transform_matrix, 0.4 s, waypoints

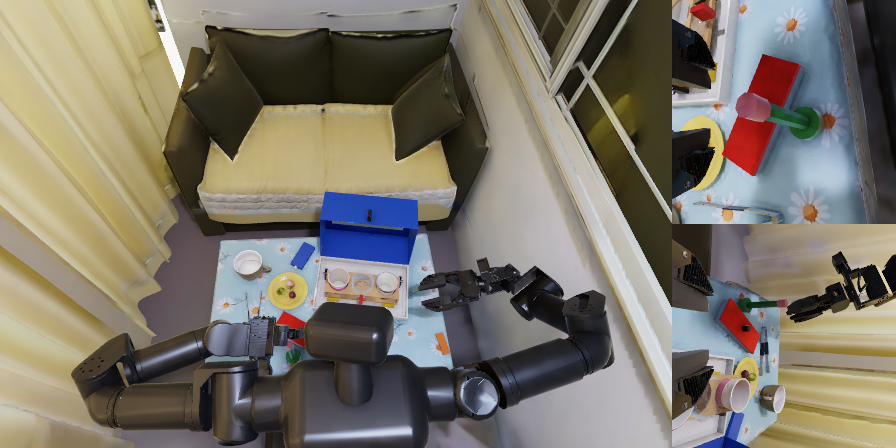R 330 -248 252, -4 95 -32, 100 4 1, 36. L 264 163 176, 35 -23 -91, 19 97 -17, 37. Camera -143 45 1392, 54 -3 -84, -5 -100 1
right matrix: -0.020 0.999 -0.041 0.330 0.318 0.045 0.947 -0.248 0.948 0.006 -0.318 0.252; gripper: 0.036
left matrix: -0.916 0.190 0.355 0.264 0.112 0.967 -0.229 0.163 -0.386 -0.170 -0.907 0.176; gripper: 0.037

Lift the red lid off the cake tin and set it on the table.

right matrix: -0.020 0.999 -0.041 0.330 0.317 0.045 0.947 -0.248 0.948 0.006 -0.318 0.252
left matrix: -0.981 -0.180 0.064 0.299 -0.182 0.983 -0.026 0.139 -0.059 -0.037 -0.998 0.122; gripper: 0.038
